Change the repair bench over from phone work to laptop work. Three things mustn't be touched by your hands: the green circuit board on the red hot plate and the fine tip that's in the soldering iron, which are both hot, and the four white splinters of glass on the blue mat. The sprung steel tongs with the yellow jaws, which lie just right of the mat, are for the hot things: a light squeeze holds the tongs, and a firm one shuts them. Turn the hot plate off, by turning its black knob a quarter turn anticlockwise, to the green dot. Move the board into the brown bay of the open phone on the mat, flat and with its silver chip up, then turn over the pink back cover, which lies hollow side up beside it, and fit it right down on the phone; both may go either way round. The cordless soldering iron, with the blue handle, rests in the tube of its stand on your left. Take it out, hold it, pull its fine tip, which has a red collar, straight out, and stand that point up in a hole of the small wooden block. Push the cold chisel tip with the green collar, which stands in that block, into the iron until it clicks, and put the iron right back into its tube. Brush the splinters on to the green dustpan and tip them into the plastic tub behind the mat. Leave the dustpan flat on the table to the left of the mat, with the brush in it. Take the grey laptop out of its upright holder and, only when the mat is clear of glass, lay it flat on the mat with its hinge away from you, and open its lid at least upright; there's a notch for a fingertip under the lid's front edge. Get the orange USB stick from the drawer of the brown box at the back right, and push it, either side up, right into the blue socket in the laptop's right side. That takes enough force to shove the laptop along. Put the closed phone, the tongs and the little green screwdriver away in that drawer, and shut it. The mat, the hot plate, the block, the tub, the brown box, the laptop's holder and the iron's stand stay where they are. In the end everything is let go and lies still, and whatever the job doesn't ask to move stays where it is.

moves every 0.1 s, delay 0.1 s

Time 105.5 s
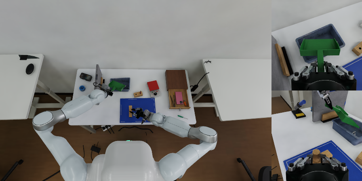C566 R491821345428557539548501587021e612733273 L449808386530580551590495456018e371712289

L493525468518505489490e473518463
L487524462515510490490
L472519456510515493490
L466518448505520495490
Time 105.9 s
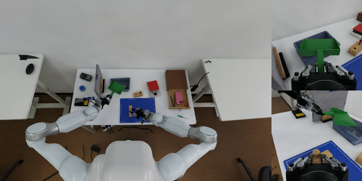C566 R491821345428557539548501587021e612733273 L446814376547558566583495445018e361718274

L459513450505521496490
L458514451506522496490
L460518459504522497490e492504476
L463522466502523500490e498509491
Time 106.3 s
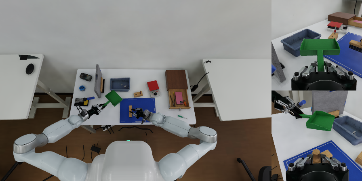C566 R491821345428557539548501587021e612733273 L434818355572548550560495420018e353716259

L469522482501524502490
L473525492500524504490
R486500500500500501490 L477526497500525505490
R472501499 L476527496499525506490
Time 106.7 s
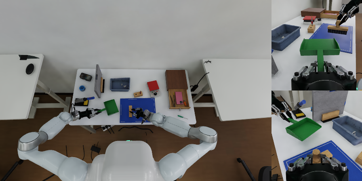C566 R491820345428557540549501587021e611734274 L425827345585549521526496404018e356721263

R452502497 L478525498499522506490e524530529
R440501497 L481521500500519505490e525532525
R432500496 L489520503500510502490
R431500495e459535522 L496520505
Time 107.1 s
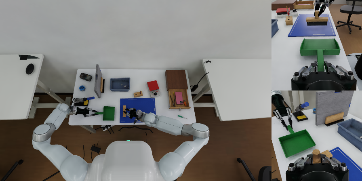C566 R475822345429557540550500587021e603741281 L418836342584554494496496400018e364731274

R432500495499499501490e457536518 L499513500
R432500494 L500505499e500508495
R441501494 Le498507493
R451502495
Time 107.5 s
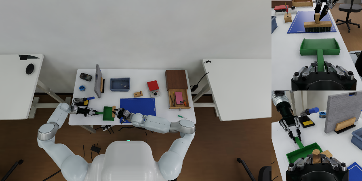C566 R451822344429558540550501587021e588752288 L418839343583555493494496400018e367735276

R471513497 L499501499500499500522
R485522497 L499501499500499500522
R496524497e491514493 L499501499500500500519
R498520497e494512493 L501501499500500500506
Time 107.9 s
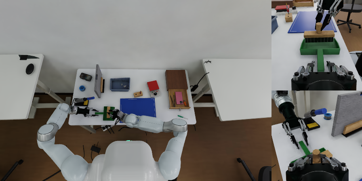C566 R441827344428557540549501587021e578757291 L417839343583555494495496400036e367736275

R498511498
R498505499
R498501499500501501521
R499500499500501501521
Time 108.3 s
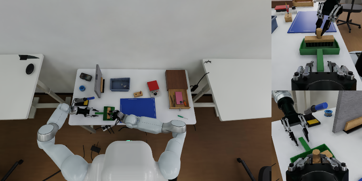C566 R441831343428557540549501587021e577760289 L418840343584555494495496400039e367736275

R499501499500500500519
R499500499500500500506
hold
hold
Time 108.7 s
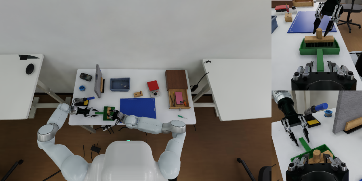C566 R441831343428557540549502587041e578760289 L418840343584555494495496400039e366735274

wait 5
R510489495 L500483500
R520479489 L500465501
R534478493500502499500 L502452508500490500500
R542483498499505498500 L508450510500480501500
R555490504498508497500 L511452506499476501500e468466443
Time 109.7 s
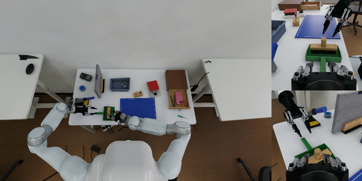C566 R448824339429557541551502586041e586756286 L416827346583556504508495400039e359726266

R563495507497510496500 L517453506499474500500e476472443
R571500510497512495500e539485468 L518452508500473499500
R572500509497512495500e537484466 L518453505499473499500
R573501507496512495500 L516455510499473500500
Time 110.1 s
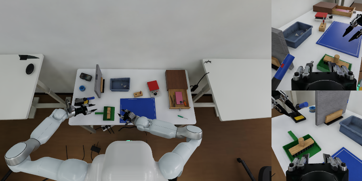C566 R471821342437562547562502579041e600750277 L417810351572559536548494413039e349714245

R573500507496512495500 L516456513500473500500
R573499509497512495495 L513464524500473500500
R574499508497512495495 L510471532499473500500
R574499508496512495495 L505480547499474500505
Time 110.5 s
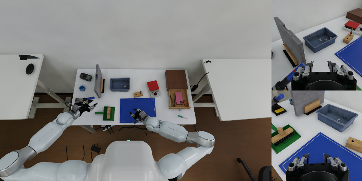C566 R498821345449568553574502568039e612741266 L417796359549561562581494442039e348709238

R574498508496512495500 L502487557500474501505
R573497509497512494500e518476470 L497493565500474501506
R573497509497512494500e516477471 L495495567499474501500e525537559
R571499506497513495500 L493496557500478501500e526534549
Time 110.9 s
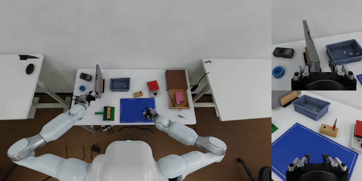C566 R525820348463574556584501555036e620731256 L415792382520563575597495478045e352717255

R573499505497512495500 L497498543500483499500
R573498507497512495500 L496502522499491500500
R575497509497513495500 L500499510
R573496509497512495494 L499499502
